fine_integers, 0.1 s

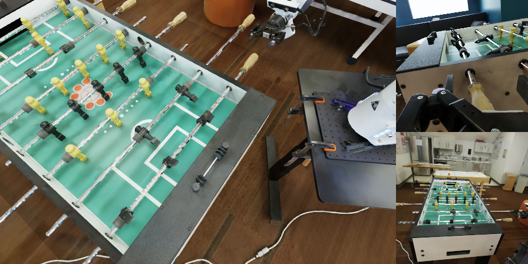R 400 -324 150, 56 83 -3, 81 -56 -16, 79. Camera 601 428 763, 3 -45 -89, -100 -8 0
39961,-32429,15008,-16891,-7279,-15077,7918

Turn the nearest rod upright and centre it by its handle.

40659,-31050,8820,-16301,-7006,-14553,7911
